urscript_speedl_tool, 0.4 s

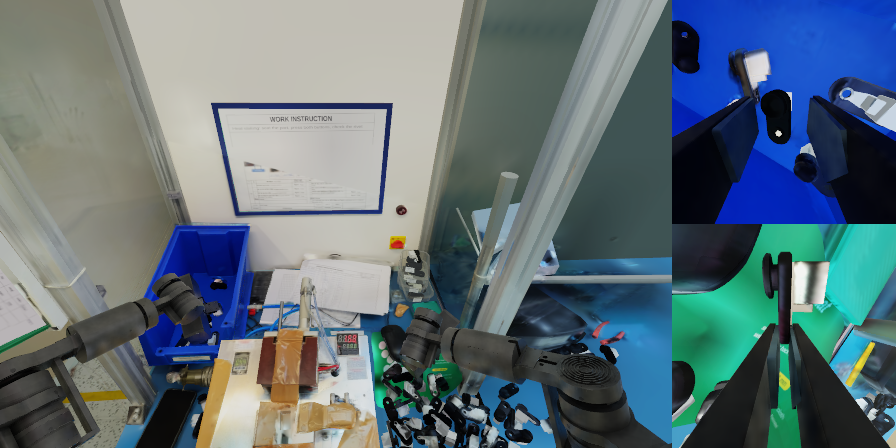R 243 756 473, 25 92 29, 74 -38 55, 6. L -369 726 566, -10 91 41, 42 41 -81, 38. Base. Camera 785, 0 58 81, 100 0 0

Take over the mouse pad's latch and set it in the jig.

speedl(in_tool([0.006, 0.027, -0.064, 0.00, 0.00, 0.00]), a=5) # right
rq_move(255) # right
speedl(in_tool([0.006, -0.026, -0.061, 0.00, -0.01, 0.00]), a=5) # left
rq_move(136) # left
set_base([0.000, 0.000, 0.000])
